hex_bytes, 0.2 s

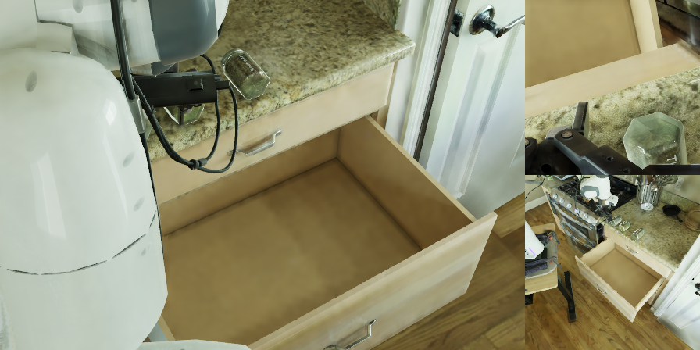R -178 752 781, -14 99 6, -96 -12 -26, 88. Camera 852, 0 74 67, 100 0 0

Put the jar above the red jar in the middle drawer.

6BE88F7DA852843739005
